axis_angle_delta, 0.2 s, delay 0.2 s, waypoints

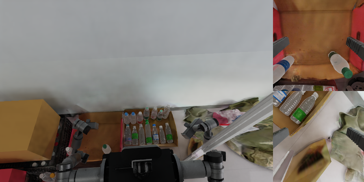R 317 -395 299, 31 1 -95, 64 -74 20, 92. L 379 355 301, 25 -4 -97, -7 -100 2, 92. Camera -85 27 1486, 56 -4 -83, -7 -100 0

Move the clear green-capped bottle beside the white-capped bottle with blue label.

left position: -7.7 -7.5 -2.2; rotation: 0.11 0.54 -0.84 15.5
